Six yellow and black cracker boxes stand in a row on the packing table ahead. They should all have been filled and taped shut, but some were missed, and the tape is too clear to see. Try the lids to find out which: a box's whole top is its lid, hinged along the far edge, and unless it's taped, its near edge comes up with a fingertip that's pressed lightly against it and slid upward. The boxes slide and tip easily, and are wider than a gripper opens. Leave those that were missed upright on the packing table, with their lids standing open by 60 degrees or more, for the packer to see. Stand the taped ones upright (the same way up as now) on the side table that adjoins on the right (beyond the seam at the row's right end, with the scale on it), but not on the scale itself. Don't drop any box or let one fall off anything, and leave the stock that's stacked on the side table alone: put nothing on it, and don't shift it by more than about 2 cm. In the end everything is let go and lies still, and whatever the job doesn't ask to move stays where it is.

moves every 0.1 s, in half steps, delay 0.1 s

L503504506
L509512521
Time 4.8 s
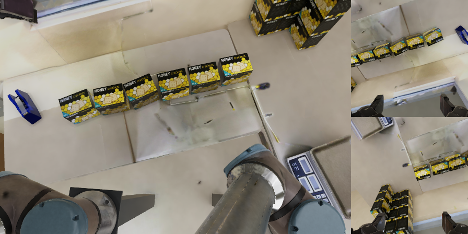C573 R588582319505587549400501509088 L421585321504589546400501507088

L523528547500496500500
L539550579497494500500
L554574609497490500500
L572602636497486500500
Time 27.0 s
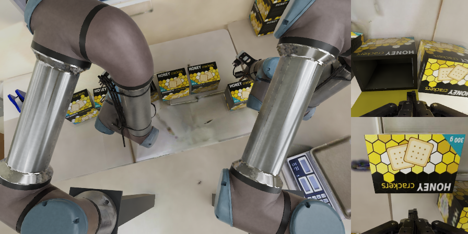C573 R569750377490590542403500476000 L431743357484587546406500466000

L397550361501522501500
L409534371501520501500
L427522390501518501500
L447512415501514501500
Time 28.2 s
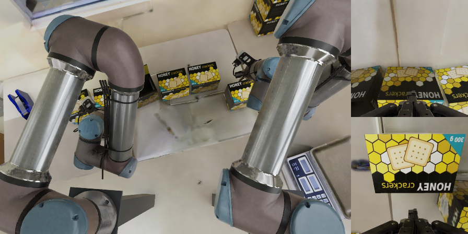C573 R569750377490590542403500476000 L414751332490587549402500479000

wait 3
R473502492
R409508471503502500500
R331510440508504500500
R269512403510506502500
R302512413510506502500
R303506398511506503500
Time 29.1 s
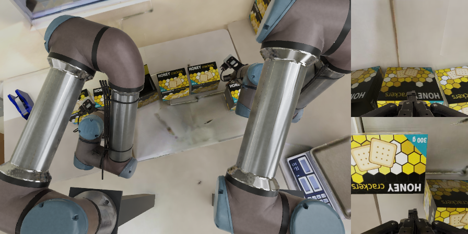C573 R553750372490589545403501477000 L414751332490587549402500479000

R343502409508506503500
R388502430506504503500
R429502452
R462502472
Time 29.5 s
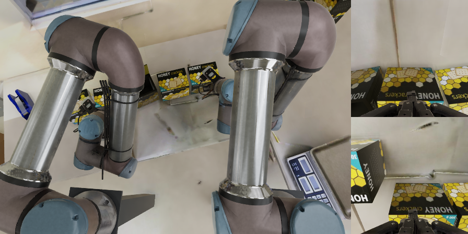C573 R533750362490587549402501480000 L414751332490587549402500479000

R482504484
R492504491
R497504494
R500504497
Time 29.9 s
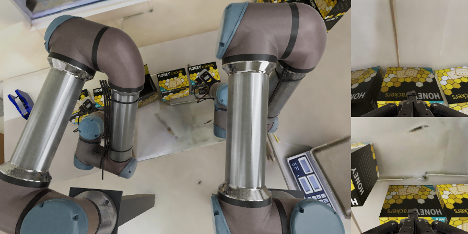C573 R529750359490586549402500480000 L414751332490587549402500479000

hold
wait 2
R503498503
R503498503
hold
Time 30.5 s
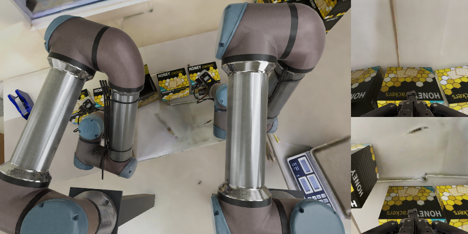C573 R529751359490587549402500480000 L414751332490587549402500479000

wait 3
R500508506 L499512501
R498520507 L498522504
R500532508 L498534507
R498542507 L497542506
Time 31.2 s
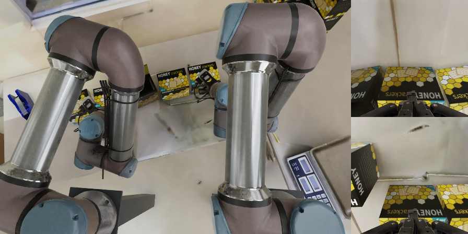C573 R529751360490586549402500480000 L414752332490587549402500479000

R500546508 L498546507
R498548510 L498548507
R497548511 L498546510
R498548513 L497544514
